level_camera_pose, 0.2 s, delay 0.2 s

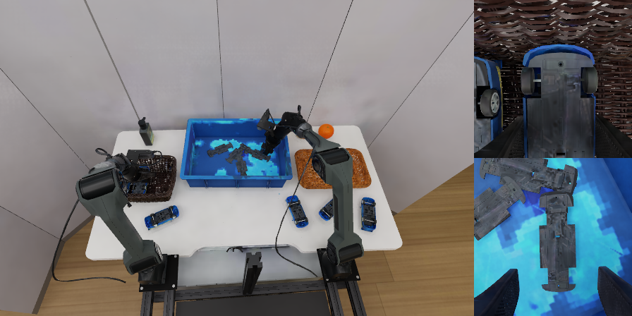R 126 931 674, -35 93 14, 43 2 90, 61. L -396 957 525, 0 96 27, 100 -1 1, 49. Camera 1018, 0 84 55, 100 0 0
R531733418465593514543502590061 L401739381500596527600499501049

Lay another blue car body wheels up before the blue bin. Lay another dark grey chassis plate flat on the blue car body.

R531733418465593514543502590062 L401740381500596527600499501064
